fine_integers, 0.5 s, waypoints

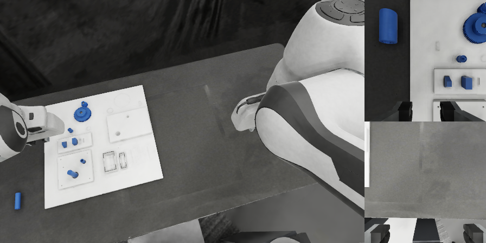R 325 -249 316, -4 -1 -100, -1 -100 1, 77. L 553 365 104, 1 0 -100, -4 -100 0, 28. Camera 167 8 790, 41 -12 -90, -30 -95 -1
32520,-24901,31601,31311,-90,-582,7735,55292,36484,10431,31395,-644,102,2816

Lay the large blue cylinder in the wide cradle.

32520,-24901,31600,31311,-90,-582,7766,66582,43002,7949,31387,-786,-43,4347
